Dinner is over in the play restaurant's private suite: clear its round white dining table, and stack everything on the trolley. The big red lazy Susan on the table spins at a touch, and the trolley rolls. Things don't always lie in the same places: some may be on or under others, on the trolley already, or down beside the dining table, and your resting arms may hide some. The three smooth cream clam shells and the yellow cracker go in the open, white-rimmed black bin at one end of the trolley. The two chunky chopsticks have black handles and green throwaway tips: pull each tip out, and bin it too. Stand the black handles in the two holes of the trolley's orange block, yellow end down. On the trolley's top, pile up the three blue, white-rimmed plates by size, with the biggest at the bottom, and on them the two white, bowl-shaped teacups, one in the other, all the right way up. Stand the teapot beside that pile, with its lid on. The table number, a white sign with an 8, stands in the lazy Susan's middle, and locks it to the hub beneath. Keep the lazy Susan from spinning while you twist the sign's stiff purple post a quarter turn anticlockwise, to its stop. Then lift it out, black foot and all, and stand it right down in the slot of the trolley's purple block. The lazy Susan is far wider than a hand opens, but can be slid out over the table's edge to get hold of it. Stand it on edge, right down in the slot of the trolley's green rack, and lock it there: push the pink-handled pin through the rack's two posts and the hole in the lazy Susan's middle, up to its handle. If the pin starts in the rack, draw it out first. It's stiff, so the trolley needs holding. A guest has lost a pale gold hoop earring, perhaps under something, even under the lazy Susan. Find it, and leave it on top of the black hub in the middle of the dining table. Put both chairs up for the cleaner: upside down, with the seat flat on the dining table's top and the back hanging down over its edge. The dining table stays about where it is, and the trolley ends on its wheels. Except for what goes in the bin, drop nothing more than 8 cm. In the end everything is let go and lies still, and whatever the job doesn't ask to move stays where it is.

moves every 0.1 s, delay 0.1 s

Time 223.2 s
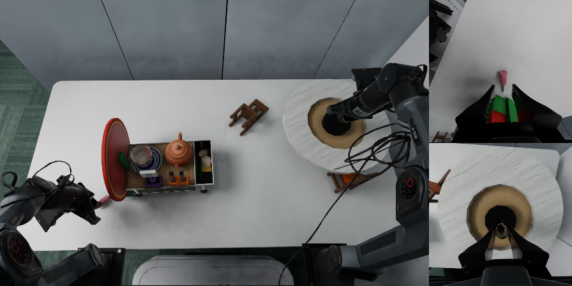C566 R592670346500599515599499511027 L416700292517597516430501572034

R500508501
R500515501
R500521501
R500522501
R500521501
R500516502
R500513502
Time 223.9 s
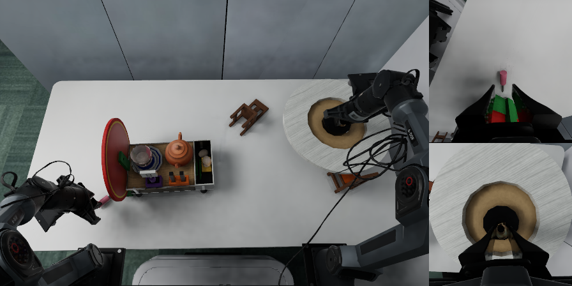C566 R592675346500599515599499510027 L416700292517597516430501572034

R500509501
R500508500
R500507500
R500506500
R500506500500500500514
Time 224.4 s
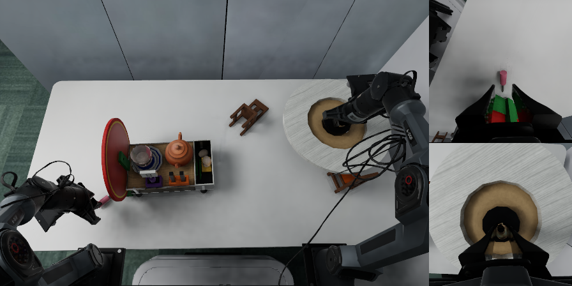C566 R592676346500599515599499510027 L416700292517597516430501572034

R500506500500500500509
R500505500
R500503500
hold
hold
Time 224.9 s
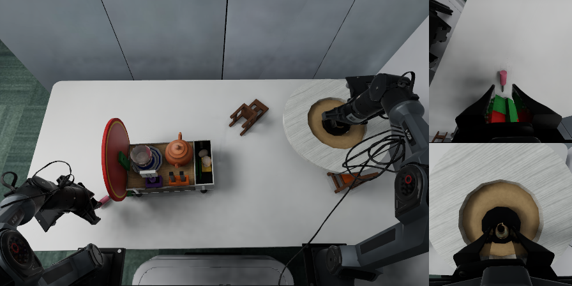C566 R592677346500599515599499510036 L416700292517597516430501572034

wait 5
L501508501501502500500
L503516503
L503516504
L502511504
L502512505
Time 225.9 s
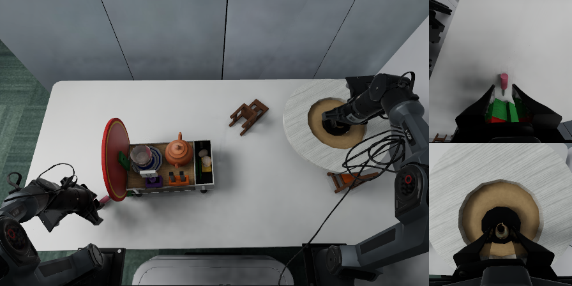C566 R592677346500599515599499510036 L417704292518597516431501572034

L503516504
L503516504
L503514504
L502509504
L502507503
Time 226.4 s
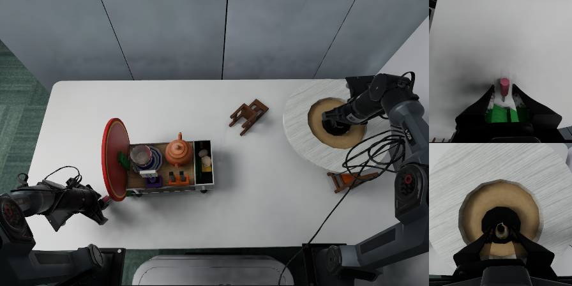C566 R592677346500599515599499510036 L418710293518597516431501572034

L501503502
L501501501
hold
hold
hold
hold
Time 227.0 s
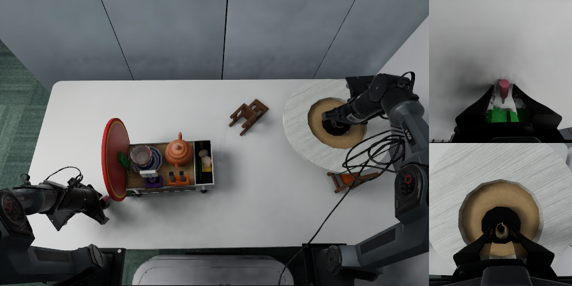C566 R592677346500599515599499510036 L418711293518597516431500572034

L501500500500501500466
L500500500500501500466
L500500500500501500480
L500500500500501500485
L500500500500500499485
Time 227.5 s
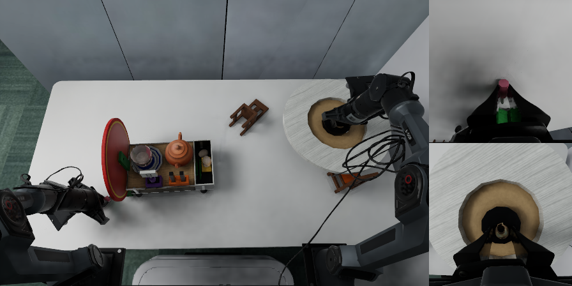C566 R592677346500599515599499510036 L418711293518597516432500573016

L500500500500500499485
hold
hold
hold
hold
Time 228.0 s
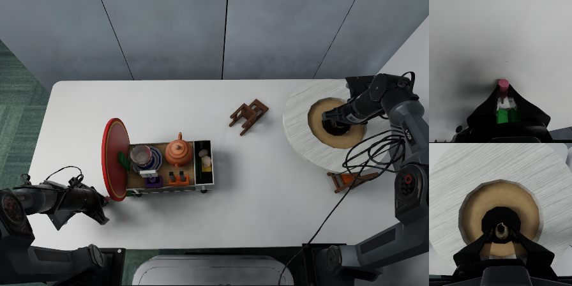C566 R592677346500599515599499510036 L418711293518597516432500574016

R499493500 L499495501
R499486500 L499489501
R494479501501498501500 L499481501
R490474502501496501500 L499473502
R474479502502490503500 L498468500502504500490
R459485503503483504500 L497465498504508500490
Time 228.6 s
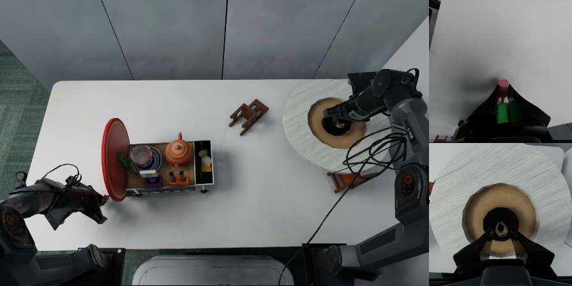C566 R592674347499599515599499512036 L418706293519597516432501573016

R439491503504476506500 L497465495506513499490
R427494502505472508500 L498466494507516499490
R418495496506469509495 L498466495509521500490
R414495493507467509495 L497465498511523501490
R413494487508466509492 L493467508512525502490
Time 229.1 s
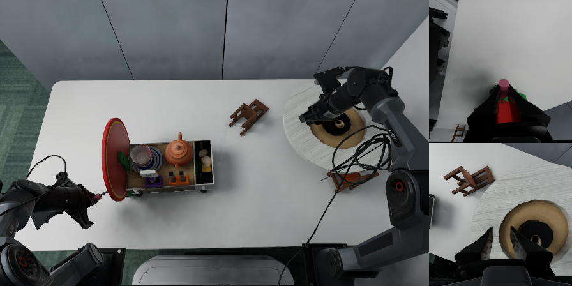C566 R568672345486598516590505544033 L417693291524595521445496584016

R414493484508466510492 L490468518513525502490
R416494478508467510493 L485471538516526503490
R418495473507468511500 L481474553517527503490
R420499467507469511500 L481481556516525503490
R422502463508469511500 L483486553515521503490
